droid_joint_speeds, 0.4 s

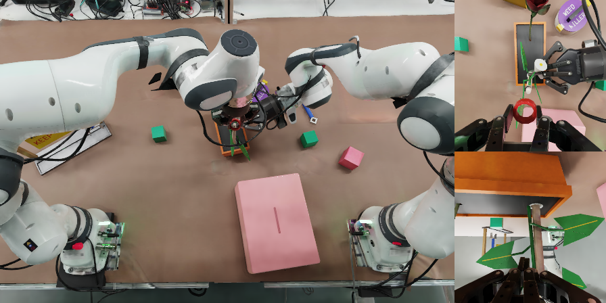R joints 39 25 -4 -124 94 110 32, 337 -8 167, -36 88 -31, -93 -38 0, 0. L joints -45 10 -19 -107 4 116 -77, 286 -3 289, 0 0 -100, 20 -98 0, 37. Camera -77 22 1045, 34 0 -94, -1 -100 0

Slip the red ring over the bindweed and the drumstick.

[0.00, 0.00, 0.00, 0.00, 0.00, 0.00, 0.00, 1.00, 0.00, 0.01, 0.00, 0.01, 0.00, 0.00, -0.01, 1.00]
